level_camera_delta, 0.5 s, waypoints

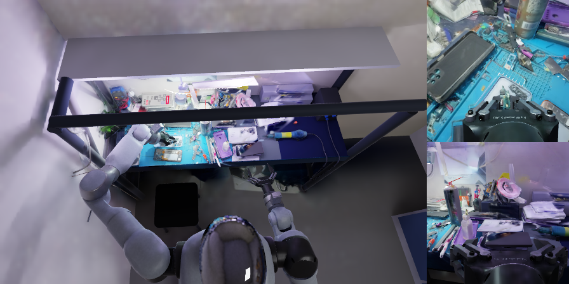R 228 1181 418, -21 28 94, 98 3 21, 102. L -223 1287 613, 44 85 30, 58 0 -82, 19. Camera 1302, 0 91 42, 100 0 0

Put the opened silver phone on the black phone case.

L499500501500500500512
